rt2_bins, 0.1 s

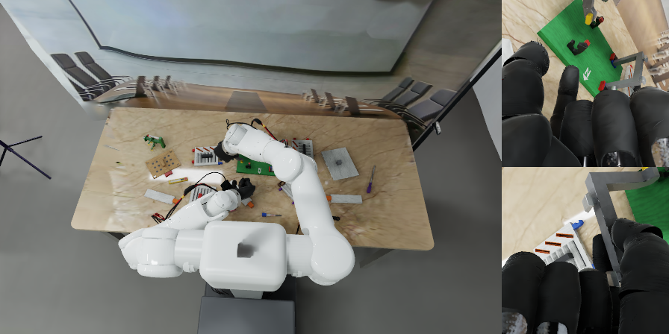R 556 99 114, 44 -41 -80, 8 -87 49, 11, tips 14 -134 183, 14 -155 183, -3 -130 114, 11 -124 105, 25 -126 96. L 412 60 81, 73 41 -55, 33 -91 -23, 23, tips -14 140 200, -13 161 187, -25 138 99, -4 131 97, 12 130 94. Camera -166 -34 1308, 47 3 -88, 5 -100 -1

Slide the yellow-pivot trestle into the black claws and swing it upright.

0 128 128 125 128 128 128 255 128 128 128 128 128 128 128 128 128 128 128 128 128 128 128 129 128 127 130 128 128 191 128 128 128 128 128 128 128 128 128 128 128 128 128 128 128
